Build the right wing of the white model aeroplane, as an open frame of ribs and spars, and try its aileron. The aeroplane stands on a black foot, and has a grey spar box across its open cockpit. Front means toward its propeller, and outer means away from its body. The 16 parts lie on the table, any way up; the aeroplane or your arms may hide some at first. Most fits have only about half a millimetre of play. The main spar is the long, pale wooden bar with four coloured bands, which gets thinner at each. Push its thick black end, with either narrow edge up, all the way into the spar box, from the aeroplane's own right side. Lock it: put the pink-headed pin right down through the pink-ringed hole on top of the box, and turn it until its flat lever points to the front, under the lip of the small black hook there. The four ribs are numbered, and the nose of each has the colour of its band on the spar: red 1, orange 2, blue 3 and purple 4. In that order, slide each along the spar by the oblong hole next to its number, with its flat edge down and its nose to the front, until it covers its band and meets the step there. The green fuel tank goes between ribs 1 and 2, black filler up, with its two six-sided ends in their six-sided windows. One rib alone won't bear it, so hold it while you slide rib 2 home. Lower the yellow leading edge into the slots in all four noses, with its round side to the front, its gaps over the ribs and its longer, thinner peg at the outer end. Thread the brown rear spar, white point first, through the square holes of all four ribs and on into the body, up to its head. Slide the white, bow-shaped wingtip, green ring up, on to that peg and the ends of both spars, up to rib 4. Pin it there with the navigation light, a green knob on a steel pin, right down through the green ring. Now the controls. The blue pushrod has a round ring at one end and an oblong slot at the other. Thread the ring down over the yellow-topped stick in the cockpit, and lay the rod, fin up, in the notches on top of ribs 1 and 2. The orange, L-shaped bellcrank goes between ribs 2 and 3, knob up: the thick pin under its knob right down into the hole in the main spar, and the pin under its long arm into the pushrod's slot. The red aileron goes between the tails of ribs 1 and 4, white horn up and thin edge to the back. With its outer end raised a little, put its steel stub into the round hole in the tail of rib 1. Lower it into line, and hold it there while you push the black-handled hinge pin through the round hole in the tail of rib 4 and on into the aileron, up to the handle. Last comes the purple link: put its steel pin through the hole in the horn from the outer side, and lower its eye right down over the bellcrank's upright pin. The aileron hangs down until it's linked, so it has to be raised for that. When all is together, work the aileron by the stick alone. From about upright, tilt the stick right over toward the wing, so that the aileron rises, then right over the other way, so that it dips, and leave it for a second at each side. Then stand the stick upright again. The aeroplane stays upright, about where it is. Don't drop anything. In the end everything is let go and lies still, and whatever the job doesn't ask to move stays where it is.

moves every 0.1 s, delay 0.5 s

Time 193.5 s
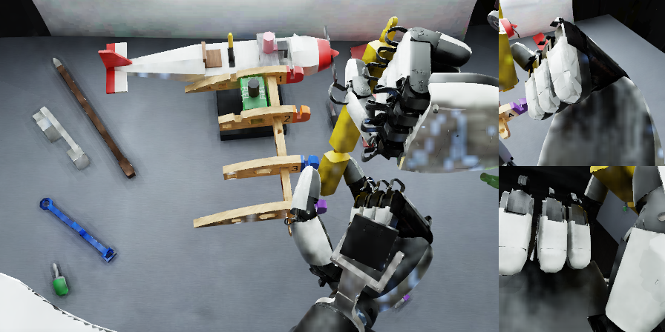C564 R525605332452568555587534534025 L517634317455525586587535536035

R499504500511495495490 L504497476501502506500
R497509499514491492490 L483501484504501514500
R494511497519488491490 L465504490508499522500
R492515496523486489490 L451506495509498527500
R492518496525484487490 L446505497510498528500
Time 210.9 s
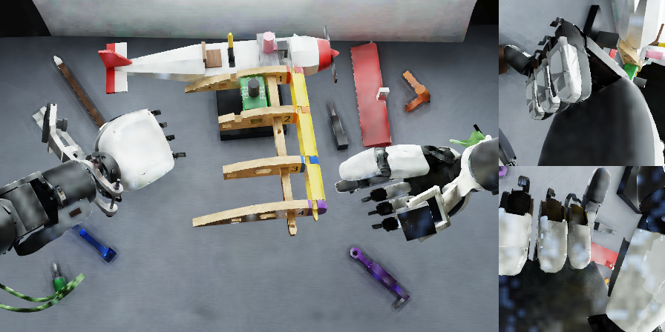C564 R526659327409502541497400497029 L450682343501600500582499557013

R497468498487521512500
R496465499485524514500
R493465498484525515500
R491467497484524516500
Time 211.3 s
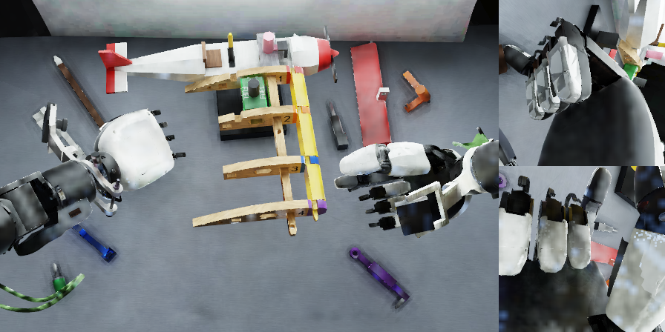C564 R526657328412500547501400502026 L450682343502600500582498557013

R488470496485523517500
R486472497485523517500
R482475497485523518500 L500489499
R477477497486522519500 L501477499
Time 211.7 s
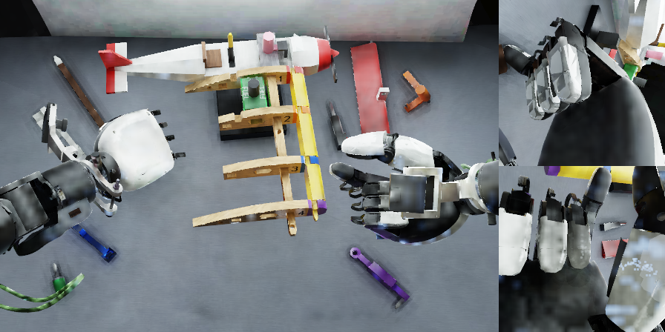C564 R524645328435501576524405522025 L450682343502600500582498557013

R475481497487521521500 L502467500502502501492
R473483497488521521500 L501459504505504502492
R472489497487521523500 L495460503510510511492
R469487495491518524500 L489465500514515520492
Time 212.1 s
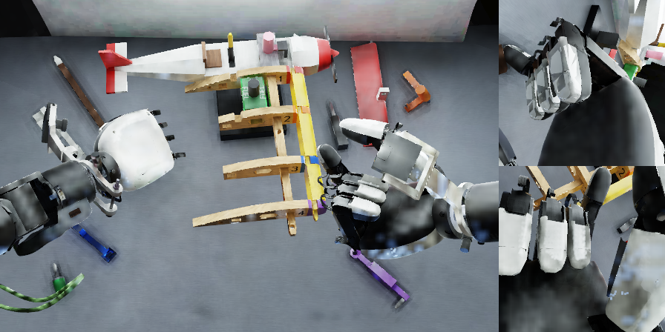C564 R519635329465510593554421529025 L450682343501600500582499557013

R472492496487519526500 L490470497515517523492
R471492496489518526500 L492472497515518523492
R471490496492516525500 L495474497515518523492
R473495496487518526500 L495475498515518523492
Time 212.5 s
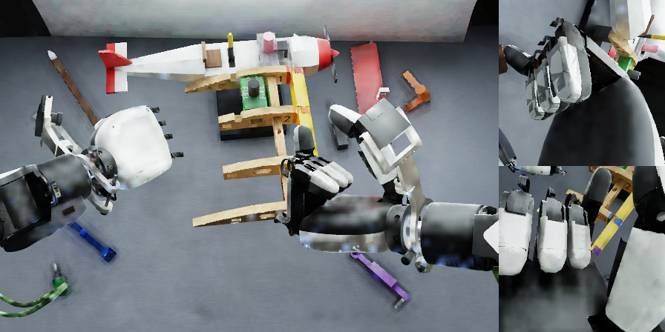C564 R513628330494525597582446519025 L449674340494600499584505554013

R475496497487517526500 L498477497514517523492
R476497497487518527500 L499477498515517524492
R477497497487518526500 L502478498514517524492
R478498498487518526500 L503479497513517523492
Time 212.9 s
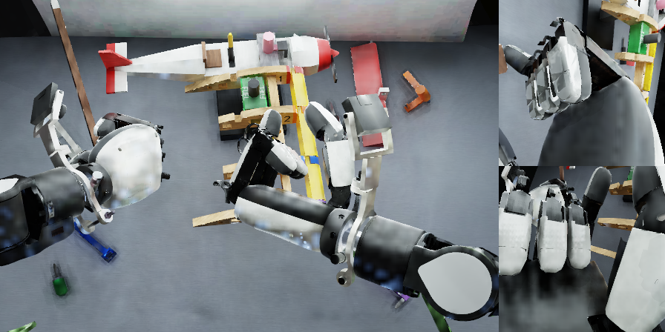C564 R506625330510542590598479499025 L443666339462590522589528537013

R479497498487518526500 L506478498513517524492
R480497498487518525500 L507478498513517525492
R481497497487518525500 L509479497513516525492
R481497497488519525500 L511480496512516524492
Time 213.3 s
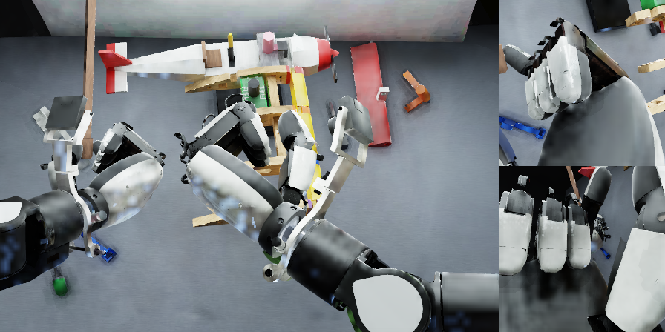C564 R499625330514563576595512473025 L441658338442564550580554524013

R482497498489520524500 L515479496513517525492
R482497498489521524500 L517480494513516524492
R484497498490518521500 L523479492513516524492
R486497498492516517500 L527479491513517523492
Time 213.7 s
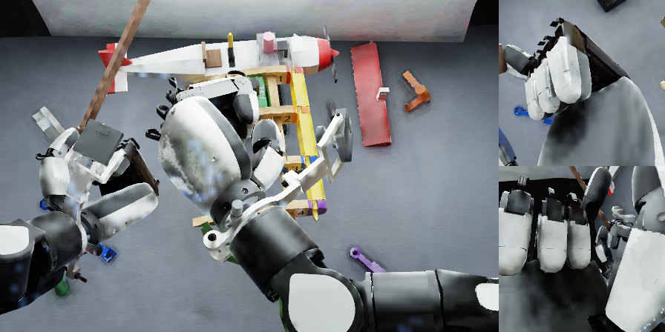C564 R494625330506581558575535444025 L441651337438529573560578520013

R489498498495513513500 L528482490512515518492
R491498498496510510500 L527485490511513515492
R493498498497507507500 L524488492508511512492
R495498499498506506500 L522490493506509508492
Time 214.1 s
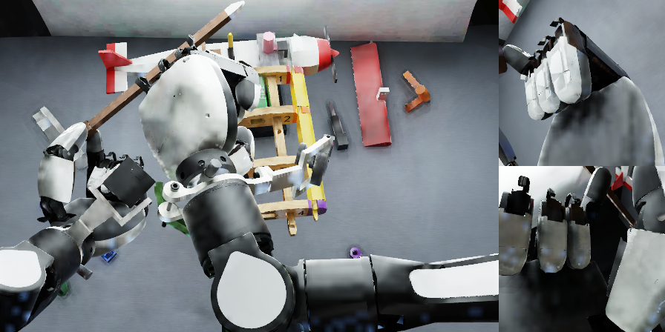C564 R490625330493589545545543422025 L445644336449497586535591524013

R496498499499503503500 L518491494505507505492
R498499499 L516493495504506504492
R498499499 L512496497502504501492
L508498499500503499492
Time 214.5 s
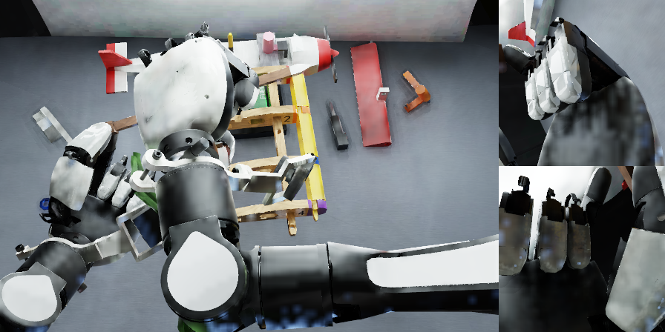C564 R486625330482591539519542411025 L454637332474467591510593536013

L507499499499503499492
L506499500
L506499500
L506498500
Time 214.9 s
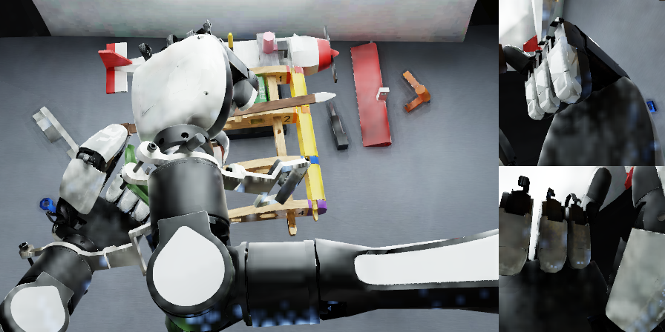C564 R485624330481590538514541410025 L458634330484459590504590542013

L503499500
L502499500
hold
hold
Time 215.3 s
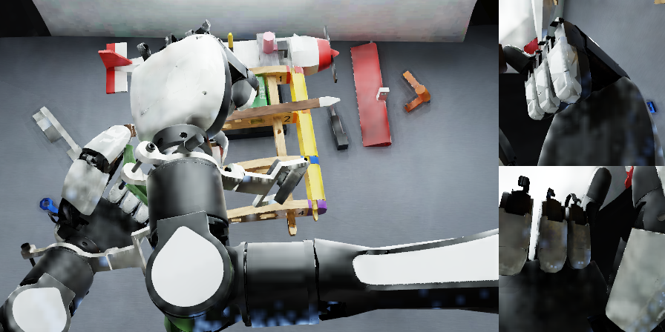C564 R485624330480590538514541410025 L459634330485459590504591542013

hold
hold
hold
R499507503
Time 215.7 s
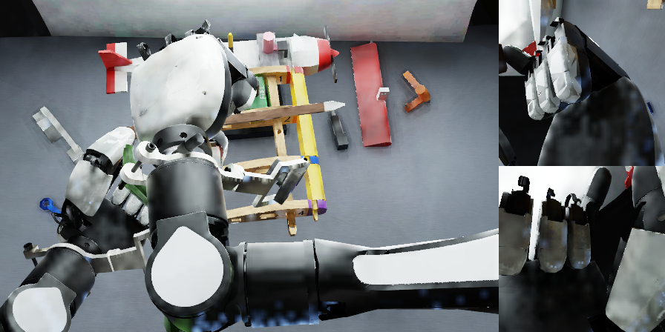C564 R485624330480590538514541410025 L460635329486459590505591542013

R497515505500500501500
R498519506499500501500
R497520505
R498514505499500501500
R498511504
R498508502
R499507502
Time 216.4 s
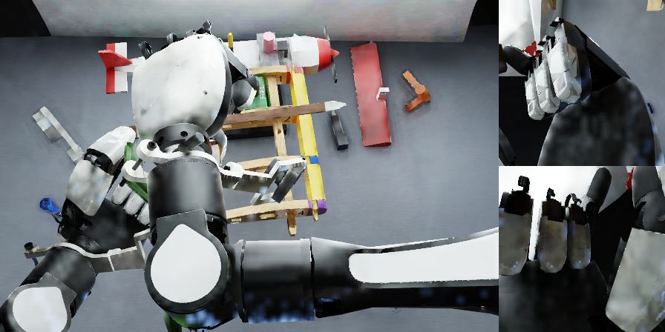C564 R484627331480590539513541410024 L460634329487459590506591542013

R499504501
R499502500
hold
hold
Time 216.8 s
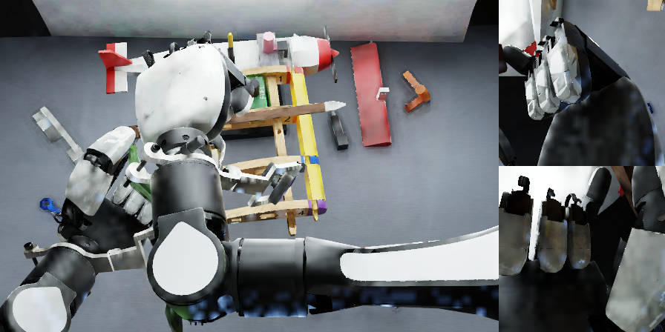C564 R484632333479590537512540409024 L460634329487459590506591542013

hold
R501501500500500501478
R501500500500500501478
R501500501500500500488
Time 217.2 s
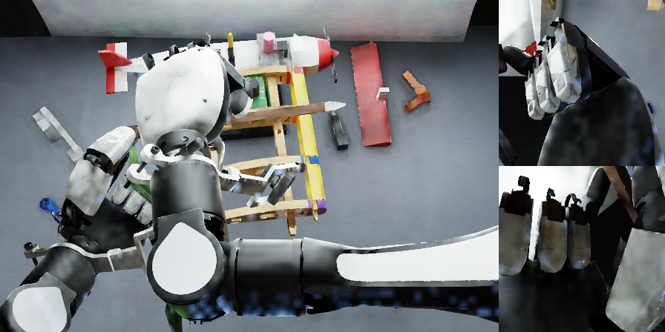C564 R484633333479590537513540409024 L460634329487459590506591542013

hold
hold
hold
L500500500500500500521
L500501500500499500521
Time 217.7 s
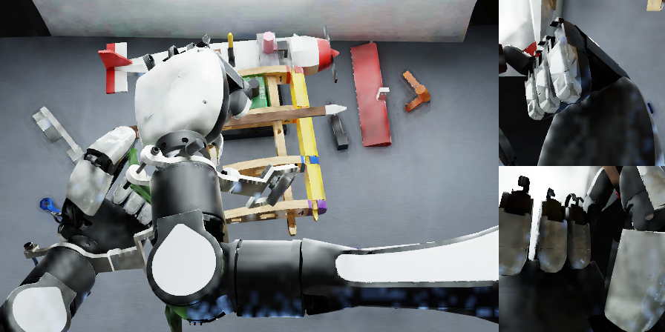C564 R483633333478590537512540409009 L460634329487459590506591542013

L499501500500499500512
L500501500500500500509
L501501500500500500506
L500500500500500500505
L500500500500500500505
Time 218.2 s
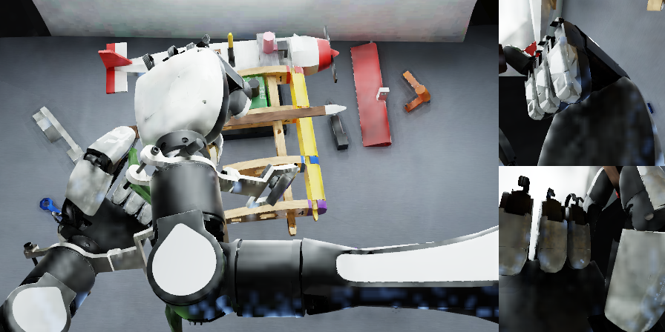C564 R483633333478590537513540409009 L460634329487459590506591541013

R508497496501496500496 L499501501500500500540
R515495493501493500496 L498501501500500500540
R522493493501492500496 L498500501500500500531
R525493494502493499496 L500500501500500500518
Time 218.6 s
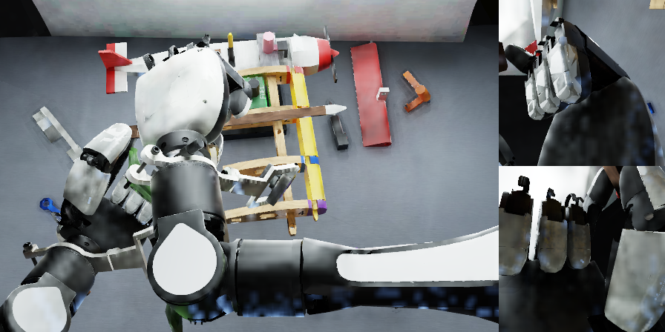C564 R483633333478590537513540409009 L460634329486459590505591542022

R527492493502493499496 L500500500500500500511
R528493491502493499496 L500500500500500500508
R529493490502493499496 L500500500500500500506
R530492490503494499496 L500500500500500500505
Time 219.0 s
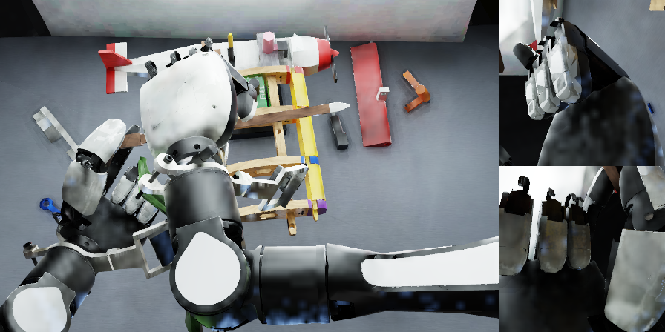C564 R485632331475590536519541411009 L460634329486459590506591542049

R531492489503494498496
R531493487502493498496
R531494486502493497496 L503504489
R532494486502494497496 L506509478
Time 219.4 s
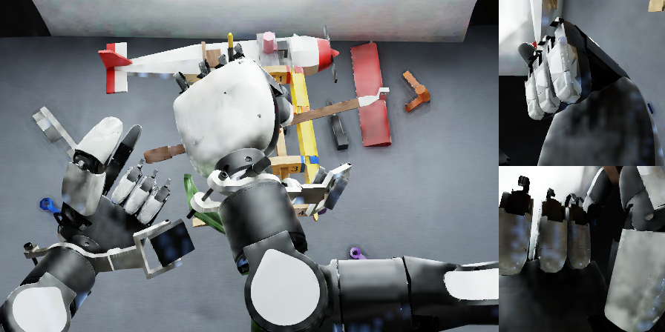C564 R494630327472589535529543414009 L460634329486460590506591542059

R530495485502494497496 L507509479499499495500
R528496484502494496496 L510507484498497490500
R525498484501495496496 L507500500497492483500
R523499484500495496496 L504495512496487475500
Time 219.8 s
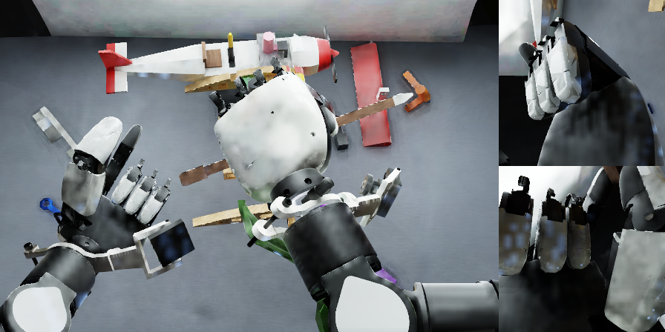C564 R503627322470589535538545419009 L460634329485459590506590542060

R520500483500494496496 L505493517495485471500
R518501482499494496496 L507495516495486470500
R516503482499494496496 L507497516495486470500
R514504482498494496496 L508498517495486470500
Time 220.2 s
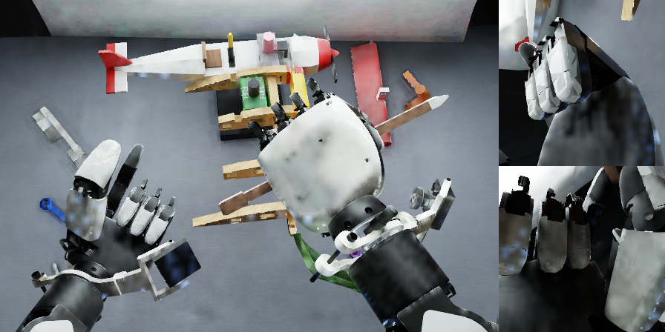C564 R512626316471589534547545424009 L460637324476463590513590541060

R512506480497493495496 L508499518494486470500
R511507478496492495496 L508499518494486470500
R509510476495491495496 L507500518494486470500
R508511476495491495496 L507500519494486471500
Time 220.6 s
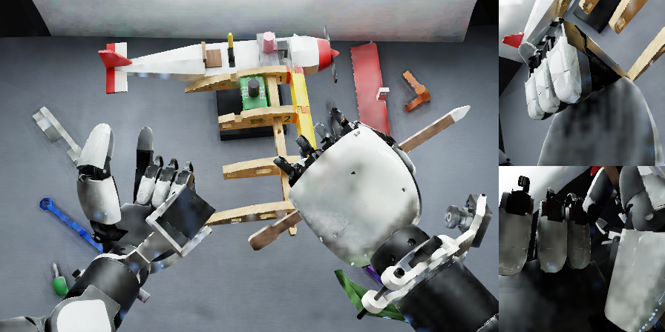C564 R518626310472591531555542428009 L461634328449481584536584541060

R506511478495491495496 L507501519494485471500
R503510480495491495496 L506502519494484471500
R500511482495490495496 L507503519494485472500
R498513483495490496496 L506503519494485472500
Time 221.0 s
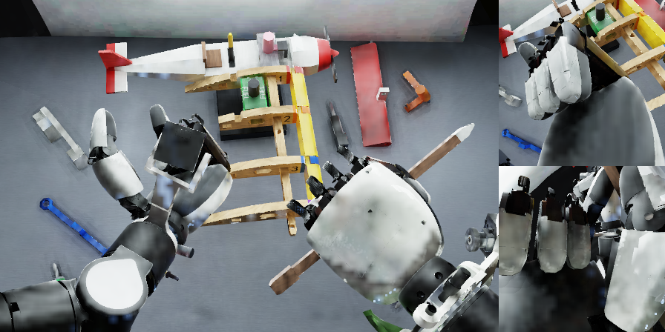C564 R522629301474594523566535433009 L462634336430519568562563546060

R495514483494489496496 L506503520494484471500
R492515484494488496496 L505503520494483472500
R488515485494487497496 L505504520493483473500
R487515486495487497496 L505505520493482472500
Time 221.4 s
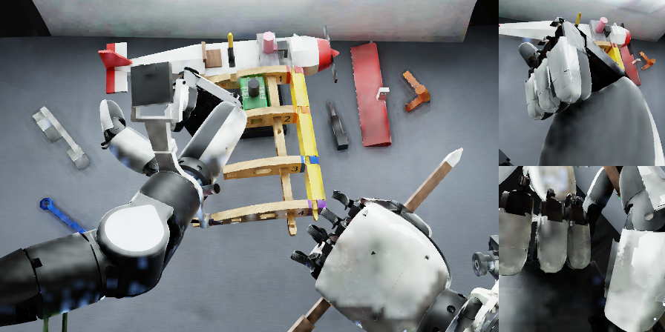C564 R523633293477596514575527439009 L463635342430551551572542556060

R483518485494485496496 L504505520494482472500
R479520483493484497496 L503505520494482473500
R476520484493484498496 L503507520493481474500
R475519486495483497496 L503509520493480474500
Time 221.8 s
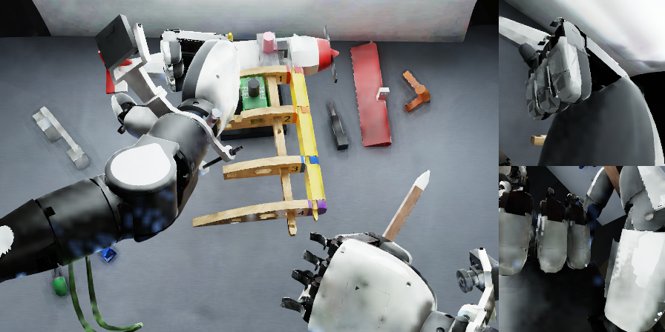C564 R520639285481598501586517451009 L464637350452583527567516572060

R472521486495482497496 L504510520494480474500
R468523484494480497496 L504511520494480474500
R467522484495481498496 L503513519494479475500
R467521484495482498496 L503516519494478476500
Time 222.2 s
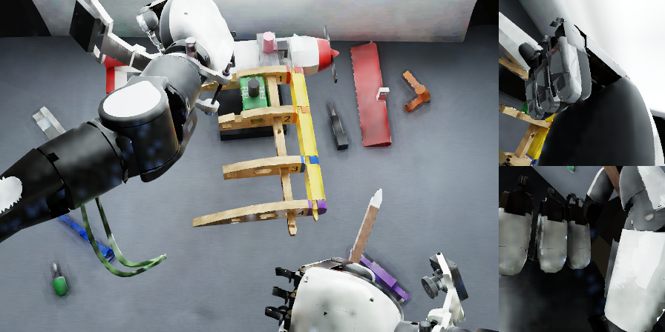C564 R515646279486599490594510467009 L465640357484598509549500587060

R471518486495485498496 L503516517496482480500
R474515489496487498496 L505515515497485484500
R481509494498492499496 L507518510498490490500
R488505498499495500496 L511520506499495495500
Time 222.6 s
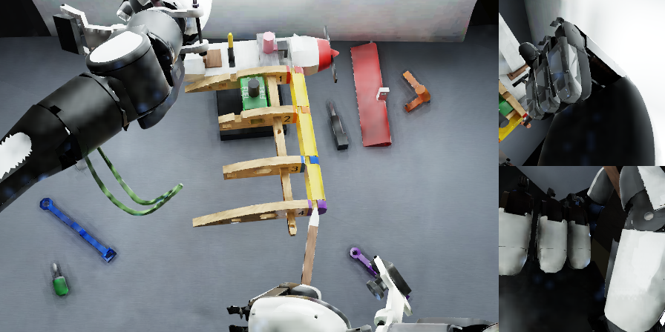C564 R506654275495598482599503489009 L466644364522598501520495598060

R493502505 L513519503
R496500511 L514516501
R497500508 L509509500
R498500503 L504504500
